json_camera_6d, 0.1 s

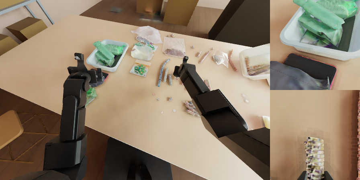R 330 -120 691, 14 3 99, 96 25 -14, 16. L -242 -112 487, -9 -58 81, 99 3 13, 99. Base. Camera 562, 0 -50 -86
{"right": {"position": [0.330, -0.120, 0.691], "rotation": [0.249, -0.968, -0.008, 0.958, 0.248, -0.143], "gripper": 0.016}, "left": {"position": [-0.242, -0.112, 0.487], "rotation": [0.096, -0.817, -0.569, 0.991, 0.027, 0.128], "gripper": 0.099}, "base": [0.000, 0.000, 0.000]}

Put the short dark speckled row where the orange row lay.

{"right": {"position": [0.329, -0.120, 0.694], "rotation": [0.247, -0.969, -0.012, 0.959, 0.246, -0.142], "gripper": 0.005}, "left": {"position": [-0.242, -0.112, 0.487], "rotation": [0.096, -0.817, -0.568, 0.991, 0.028, 0.127], "gripper": 0.099}, "base": [0.000, 0.000, 0.000]}
